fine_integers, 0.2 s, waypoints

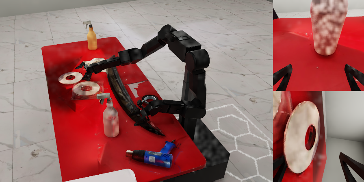R 646 -499 56, 85 -38 -36, 33 -15 93, 99. L 441 238 91, 93 1 -38, 0 -100 -3, 99. Camera 875 1481 1208, -29 -77 -56, -94 35 0
64589,-49940,5592,17013,10908,7500,9948,44150,23759,9140,-25855,218,-17381,9923

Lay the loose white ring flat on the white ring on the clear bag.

65876,-50730,5297,17095,10907,7398,9929,44150,23759,9140,-25855,218,-17381,9897
